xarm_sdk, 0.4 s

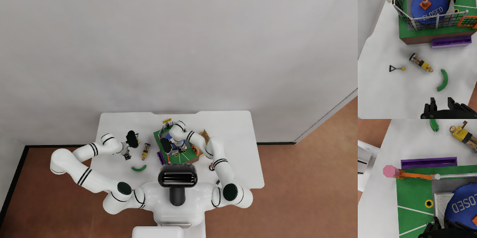R 350 0 134, 0 0 -100, 91 42 0, 11. L 285 303 254, 18 0 -98, -92 -36 -16, 29. Camera -129 -25 1441, 48 2 -88, -1 -100 -2
right.set_servo_cartesian([350.1, -0.4, 133.8, 179.9, 0.2, 114.5])
right.set_gripper_position(159)
left.set_servo_cartesian([285.2, 303.3, 253.6, -170.6, -3.9, -69.1])
left.set_gripper_position(426)

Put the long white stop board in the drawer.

right.set_servo_cartesian([349.9, 0.4, 156.6, 179.9, 0.1, 114.4])
right.set_gripper_position(0)
left.set_servo_cartesian([285.3, 303.1, 253.6, -170.6, -3.9, -69.2])
left.set_gripper_position(430)
